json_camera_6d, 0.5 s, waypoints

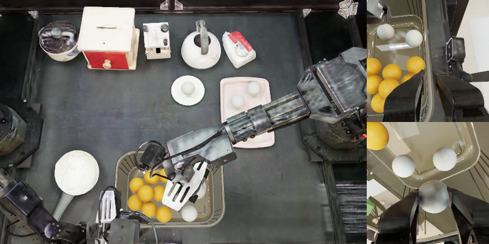R 30 162 759, 16 47 87, 48 -81 34, 31. L -87 231 704, 69 18 70, 1 96 -27, 7. Camera 867, 1 -35 -93
{"right": {"position": [0.030, 0.162, 0.759], "rotation": [-0.861, -0.362, 0.357, 0.482, -0.806, 0.345], "gripper": 0.031}, "left": {"position": [-0.087, 0.231, 0.704], "rotation": [0.720, -0.195, -0.666, 0.014, 0.964, -0.267], "gripper": 0.007}}

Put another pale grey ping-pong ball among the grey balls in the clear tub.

{"right": {"position": [0.044, 0.199, 0.796], "rotation": [-0.885, -0.300, 0.355, 0.426, -0.829, 0.362], "gripper": 0.012}, "left": {"position": [-0.087, 0.231, 0.704], "rotation": [0.719, -0.195, -0.667, 0.015, 0.964, -0.266], "gripper": 0.000}}
